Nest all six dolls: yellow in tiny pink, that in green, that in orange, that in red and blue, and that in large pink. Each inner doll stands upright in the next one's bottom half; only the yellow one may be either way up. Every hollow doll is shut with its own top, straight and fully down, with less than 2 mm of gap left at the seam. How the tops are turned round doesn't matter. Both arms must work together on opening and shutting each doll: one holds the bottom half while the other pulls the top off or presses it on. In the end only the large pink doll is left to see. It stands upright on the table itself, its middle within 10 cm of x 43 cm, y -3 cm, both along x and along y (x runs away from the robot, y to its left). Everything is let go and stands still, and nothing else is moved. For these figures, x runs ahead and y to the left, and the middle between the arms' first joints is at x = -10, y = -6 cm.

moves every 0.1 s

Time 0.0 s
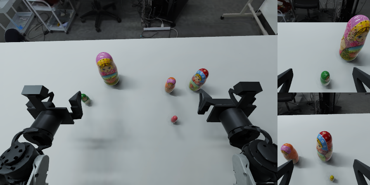C564 R556603299500538592600503498089e549589140 L436603300501539592600501498089e439589141

R495505497499496499460 L509503499501505499460
R487509494498491499460 L517504499501511499460
R480519487494482497468 L533510496502520499468
R475525483492477496489 L542513495503527499489
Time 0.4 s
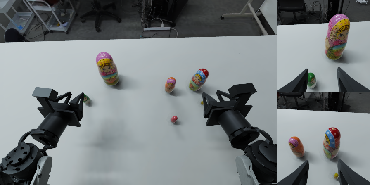C564 R552606297487542590599501514043e557588139 L447605299521536591598497479043e433588141

R482520486494483496500 L526511496501518500500
R483520486495483496500 L524511497502517500500
R485514489496488498500 L515503500503511500500
R480519486494484497500 L531508498502518499500
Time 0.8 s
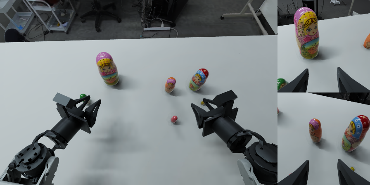C564 R545613292469549582593499536042e572586140 L459610297543532584590495456043e422588143

R486514490496488498500 L516505500502512500500
R484518488495484497500 L527508499503518499500
R479521486494480496500 L536509498504524498500
R478521486495480496500 L550514497504531497500
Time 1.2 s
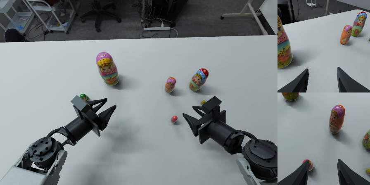C564 R537621287453557568582499557042e584584143 L475614294568526568572492431043e415589151

R486517489496484496500 L544513500505529498500
R488512492497489497500 L540512503505528499500
R491508494498491498500 L540511502505527498500
R493505496499495499500 L525506504504518499500
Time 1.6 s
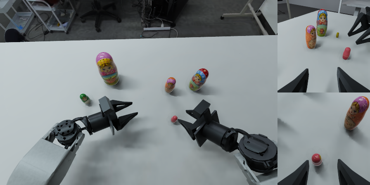C564 R534625284446561558573499568042e592583148 L493619291590520538540494409043e409592168

R495504497499497500500 L523506506504517499500
R495503497 L530508501504520498500
R496502497 L525509500502516500500
R496502497 L518503506503512500500
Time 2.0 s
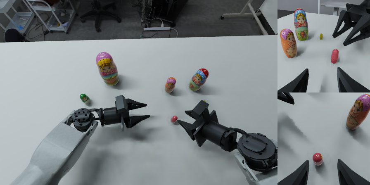C564 R534626284446562557572499569042e593582149 L504622290597515517518496402043e411594182

R496501497 L519503504504514499500
R496501497 L519508501502513499500
R496501497 L513503505502509500500
R496501497 L508500504502506500500
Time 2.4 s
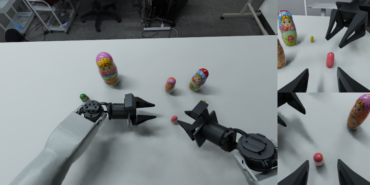C564 R533626284446562557572499569042e593582149 L510625290599514503503498400043e414595190

R498501498 L504500503502504500500
L499501502
L498501500
L497501500
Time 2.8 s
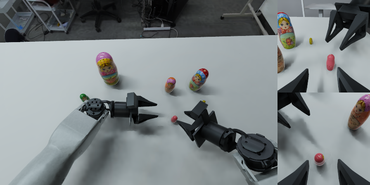C564 R533626284445561557572499570042e593582149 L512625290599513500500499400043e415596193

L497501501
L497500501
L497500501
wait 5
R493507503
R486514505
R486518506
R490515509
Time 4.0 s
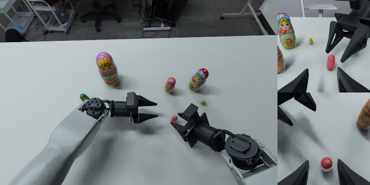C564 R528631284445562556571500570042e591584151 L512624290599513499500500400043e415596193

R495511507500500500492
R498507505500500500492
R499501503501500500485
R500499502501500500485
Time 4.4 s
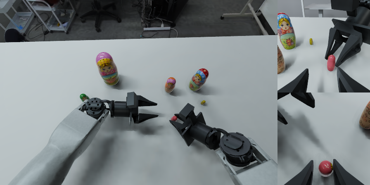C564 R527635285444562556571500571025e590585152 L512624290599513499500500400043e415596193

R500499501500500500485
R500500501500500500487
R500500502500501500488
R500499502500501500489
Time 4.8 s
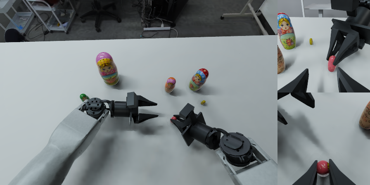C564 R527635285444562556571500571017e590585152 L512624290599513499499500400043e415596193

R499499501500500500493
R500499501500500500493
R500499501500500500493
hold
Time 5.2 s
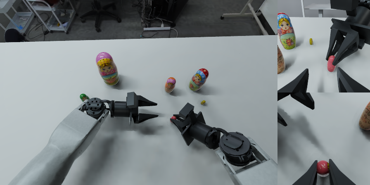C564 R527635286444562556571500571017e590586153 L512624290599513499499500400043e415596193

hold
R500491500500496500490
R500482499500492500490
R501472501501483499490 L506501500
R504478503501486499490 L506501500
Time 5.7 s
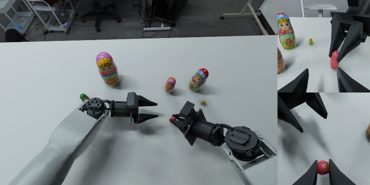C564 R526629284437562546560501580017e597584158 L512624290599513499499500400043e415596193

R506474504501481498490 L509501500
R501477507501478499490 L511503500
R499480511501477499490 L516503500
R505487522503485499490 L513502500
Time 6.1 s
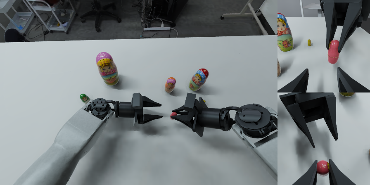C564 R524621285427562528537502593017e608580170 L516625290599513499499500400043e417596194

R505495520501489499490 L509501501
R502499511500493499490 L503501501
R499500506500496500490 L500502501
R500500502 L500502500
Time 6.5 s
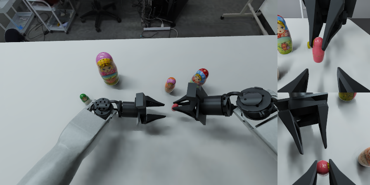C564 R526619292425562522528499596017e610580180 L519625290599512499499500400043e419596194

L500502501
L499502501
L499502501
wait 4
L511502503
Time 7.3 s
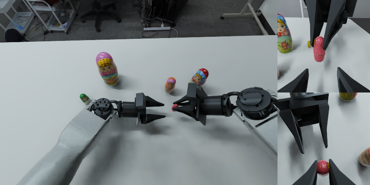C564 R526619292424562522527500596017e610580180 L519626290599513499499500400043e420597195

L523504506
L529503505
L529499503
L518499502500500499492
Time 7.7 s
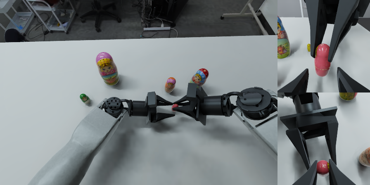C564 R526619292424562522527500596017e610580180 L529627292599513499499500400041e425597197

L510500501500500500492
L505499500500500500485
L500501500500500500485
L500500500500500500485
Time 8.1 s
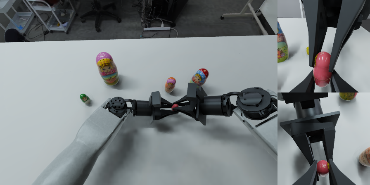C564 R526619292424562522527500596017e610580180 L531627291599512499499500400022e427598198

L500500500500500500487
L500500500500500500488
L500500500500500500489
L500500500500500500493
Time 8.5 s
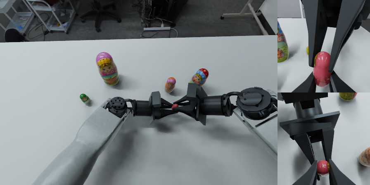C564 R526619292424562522527500596017e610580180 L531627291599512499499500400018e428598198

R501495501501501500490 L500500500500500500493
R501489502502502499490 L500500500500500500493
R500487502502507499490
R499486502502511501490
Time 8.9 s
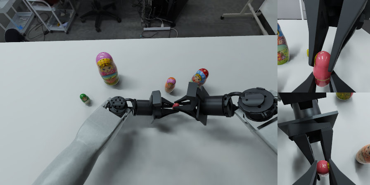C564 R527618292427563527533498594017e610580178 L532625292599511499499500400018e428598198

R499485501501513502490 L498504499
R497483500501513502490 L496506500
R496476500501507502490 L496506500
R497475500
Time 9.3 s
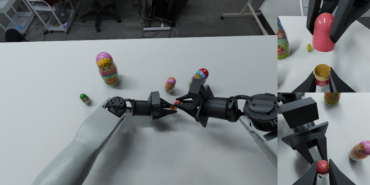C564 R526610292430561537545498589017e608581172 L530628292599514499499500400018e427597198

R507492496500499500490 L503495499
R517506492500498499490 L504495499
R534523483499495499490 L503496500
R545536474498492499490 L502496500
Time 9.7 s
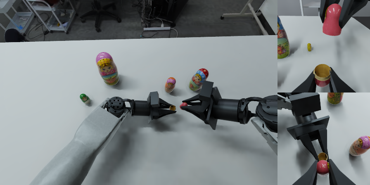C564 R533612288427560533539497592017e612577170 L529628292599514499499500400018e426597198

R543549476497492498490 L501498500
R534554481497492499490
R517547491499494500490
R506540496499495499490
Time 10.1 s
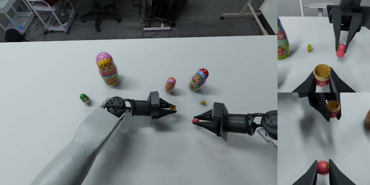C564 R546630282425562524530500595017e617573167 L530627292599514499499500400018e426597198

R501527502500497500490
R500518505501498500490
R499512503500499500515
R500507503500500500515
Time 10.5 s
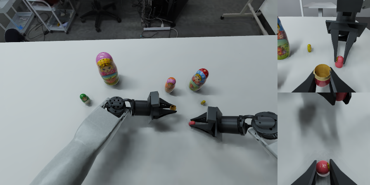C564 R545639281425562520526500597019e615575170 L530627292599514499499500400018e426597198

R499503502501500500511
hold
hold
hold
R499490501
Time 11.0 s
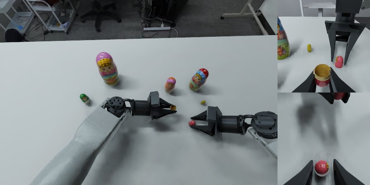C564 R545639282424562520526500597030e616575170 L530627292599514499499500400018e426597198

R500479501
R510466510500500500506
R523460522500500500506
R537475535
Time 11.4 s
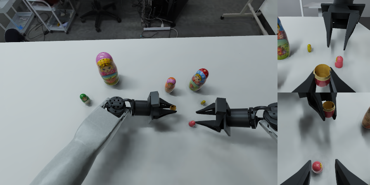C564 R548629284423561519525502597035e618573171 L530627292599514499499500400018e426597198

R542489543
R538500538
R529501531
R518503521
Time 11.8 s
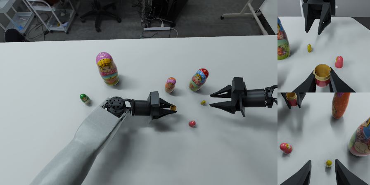C564 R563626300424562521527500596035e620572183 L530627292599514499499500400018e426597198

R513506514
R508507508
R503506503
R498503500
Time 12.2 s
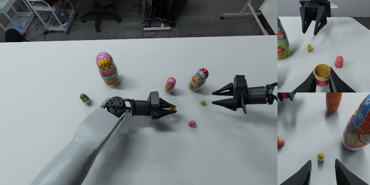C564 R567629303424562521527500596035e620572185 L530627292599514499499500400018e426597198

R498501500
hold
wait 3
R493508500
R486515500
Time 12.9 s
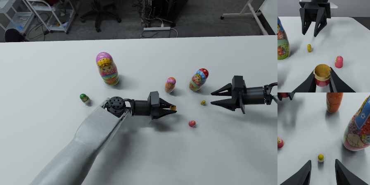C564 R566629303425562521526500596035e620573186 L530627292599514499499500400018e426597198

R484519500
R487518501
R494511503500501500492
R497506503500501500492
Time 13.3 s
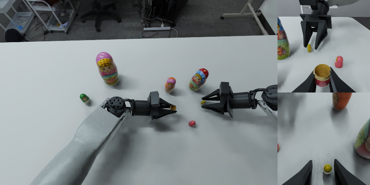C564 R560638302424562520526501597030e615576187 L530627292599514499499500400018e426597198

R500501503501501500485
R501500502501500500485
R500500500500500500486
R501501500500500500491
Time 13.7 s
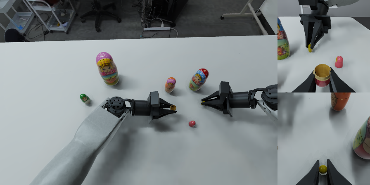C564 R560638302424562520526500597012e615577187 L530627292599514499499500400018e426597198

R501500500500500500492
R501500501500501500495
R500488500500501500495
R498475499
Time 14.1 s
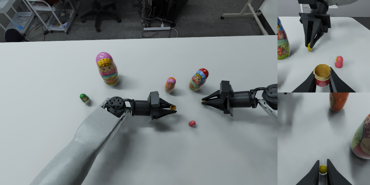C564 R560635303424562521527500596011e615576186 L530627292599514499499500400018e426597198

R482457494
R469448489
R453448482
R447455479
